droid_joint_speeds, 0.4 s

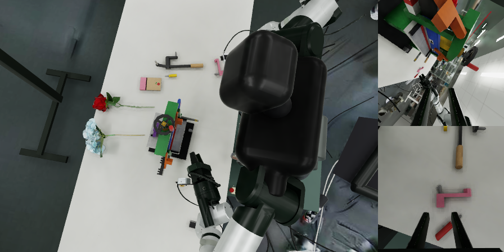R joints 29 -62 20 -104 -25 5 -75, 112 -381 60, 47 18 -87, 35 -94 0, 40. L joints -41 81 -98 -122 65 -44 4, 190 125 243, 47 -85 -25, 51 3 86, 30. Camera 198 234 1250, 5 -22 -97, -98 -22 0

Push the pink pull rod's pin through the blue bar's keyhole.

[-0.45, 0.15, 0.29, 0.39, -0.01, -0.02, -0.01, 0.54, 0.00, 0.00, 0.00, 0.00, 0.00, 0.00, 0.00, 0.65]
